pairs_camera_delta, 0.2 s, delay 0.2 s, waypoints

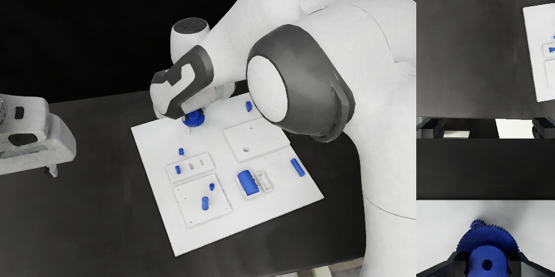R -40 -67 950, -1 58 82, 93 -30 23, 33. L -299 61 567, 2 59 81, 97 -19 12, 78. Camera 796, 0 -58 -81

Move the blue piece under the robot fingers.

R: position x=-9 y=+15 z=-16 rotation rx=-0.1 ry=+0.6 rz=+0.0 grip=-33
